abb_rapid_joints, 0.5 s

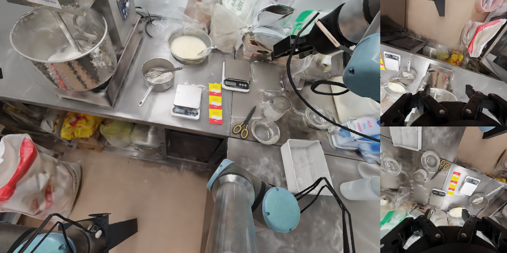R joints 47 -126 112 -97 -72 -39, 376 -363 411, 47 -1 -88, 1 100 -1, 80. L joints 71 -126 111 -102 -83 -16, 374 354 417, 46 -2 -89, 2 100 -2, 88. Camera 57 -2 740, 40 -16 -90, -18 -98 10
T_ROB_R: MoveAbsJ [46.6,-126.3,111.7,-97.2,-71.9,-39.4], vmax, fine, tool0;
T_ROB_R: g_MoveTo 79.7;
T_ROB_L: MoveAbsJ [71.2,-125.7,111.4,-102.2,-82.8,-15.8], vmax, fine, tool0;
T_ROB_L: g_MoveTo 87.6;

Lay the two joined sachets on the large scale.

T_ROB_R: MoveAbsJ [67.5,-107.0,120.8,-116.6,-86.2,-14.9], vmax, fine, tool0;
T_ROB_R: g_MoveTo 77.6;
